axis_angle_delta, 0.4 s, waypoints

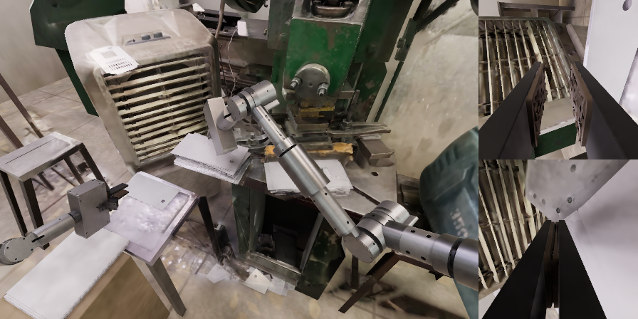R 706 87 91, 64 29 -71, -65 -29 -70, 0. L 592 390 -46, 88 -36 -33, -30 13 -94, 17. Base. Head 0 42. Camera 82 -2 544, 74 0 -67, -1 -100 0

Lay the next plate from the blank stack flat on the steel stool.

right position: -0.2 0.3 0.0; rotation: 0.94 -0.31 -0.16 0.1
left position: -0.8 -1.6 0.8; rotation: -0.11 -0.98 0.15 2.1; gripper: 1.7
base: 0.0 0.0 0.0
head: 0.0 -0.1
